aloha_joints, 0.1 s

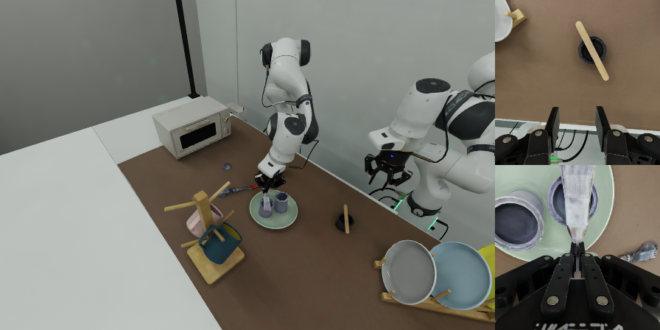R joints 22 22 18 -102 -22 118 -1, 519 -53 85, 10 -19 -98, 78 -59 20, 6. L joints -9 -43 -17 -145 -11 104 -19, 307 268 231, 0 0 -100, 8 -100 0, 39. Camera 993 370 787, -49 -56 -66, -75 66 0
[-0.156, -0.758, -0.292, -2.526, -0.199, 1.810, -0.340, 0.45, 0.378, 0.376, 0.322, -1.782, -0.384, 2.067, -0.016, 0.07]

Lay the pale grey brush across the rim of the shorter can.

[-0.156, -0.758, -0.292, -2.526, -0.199, 1.810, -0.340, 0.46, 0.379, 0.387, 0.322, -1.781, -0.388, 2.082, -0.003, 0.00]
